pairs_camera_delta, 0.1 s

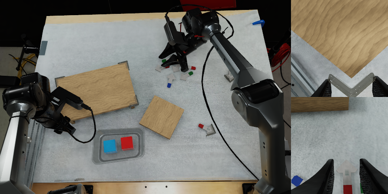R 67 -131 882, -71 41 57, -24 -90 36, 29. L -274 87 782, 2 35 93, 87 45 -19, 44. Camera 837, -2 -36 -93

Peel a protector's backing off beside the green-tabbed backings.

R: position x=-1 y=-9 z=-24 rotation rx=+0.8 ry=-0.3 rz=+0.1 grip=+1 | L: position x=+3 y=-6 z=+3 rotation rx=-0.1 ry=+0.2 rz=+0.4 grip=-44
